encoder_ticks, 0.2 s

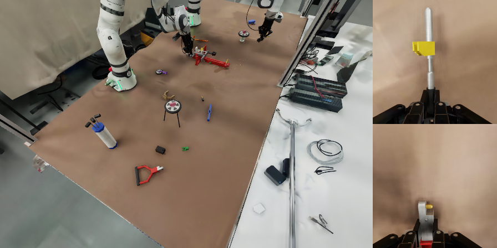R joints 55 26 11 -125 -42 152 -79, 245 -3 21, 26 1 -97, -4 100 0, 21. L joints -21 47 21 -86 -22 127 -57, 701 474 41, -3 -5 -100, 91 -41 -1, 13. Camera 855 -1124 852, -29 49 -82, 87 49 -2
2670,2342,2172,621,1570,3776,1145,21,1809,2588,2290,1068,1793,3499,1402,13

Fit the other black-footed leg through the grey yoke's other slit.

2670,2342,2172,621,1570,3776,1145,0,1781,2524,2269,1003,1833,3513,1525,0
